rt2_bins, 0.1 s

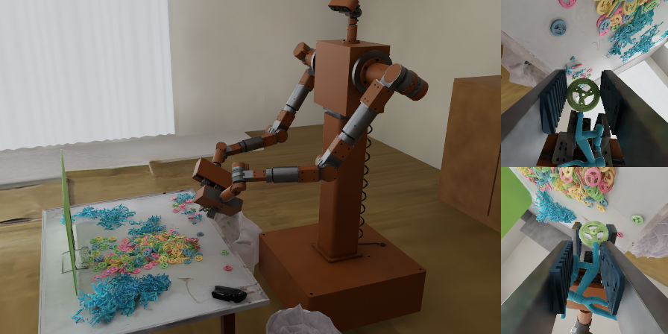R 598 -4 168, 44 77 -45, -82 15 -55, 21. L 614 33 137, 22 -77 -60, 88 -11 47, 29. Camera 1023 1679 930, -32 -88 -34, -94 34 0

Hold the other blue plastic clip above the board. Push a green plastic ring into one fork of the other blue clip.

0 128 128 128 128 128 128 255 126 128 130 128 128 128 255
